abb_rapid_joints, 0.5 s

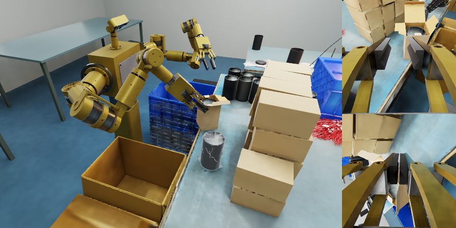R joints 11 42 33 -96 79 92 118, 561 -244 203, 59 39 -71, -59 -38 -71, 2. L joints 0 73 -58 -102 -64 98 -26, 514 112 272, 48 -72 -50, -84 -55 0, 29. Camera 695 -1071 736, -28 78 -56, 94 34 0
T_ROB_R: MoveAbsJ [11.4,41.7,32.8,-96.3,79.3,92.1,117.6], vmax, fine, tool0;
T_ROB_R: g_MoveTo 1.9;
T_ROB_L: MoveAbsJ [0.4,72.6,-57.5,-102.0,-64.0,97.6,-26.2], vmax, fine, tool0;
T_ROB_L: g_MoveTo 28.7;

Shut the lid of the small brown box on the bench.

T_ROB_R: MoveAbsJ [9.5,43.0,32.0,-94.9,77.3,90.1,117.2], vmax, fine, tool0;
T_ROB_R: g_MoveTo 3.8;
T_ROB_L: g_MoveTo 29.4;
